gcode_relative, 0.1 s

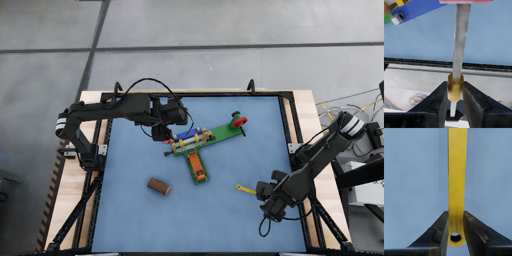R -167 -304 58, 1 0 -100, 94 -33 1, 13. L 112 110 257, 48 -20 -86, 9 98 -17, 13. Camera -301 10 1031, 42 1 -91, 0 -100 -1

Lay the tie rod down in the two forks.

T1 G91 G1 X0.0 Y0.0 Z0.0 A0.0 B0.0 C0.0 S0.0
T2 G91 G1 X-3.7 Y-6.9 Z-6.3 A1.0 B0.2 C-4.8 S0.0
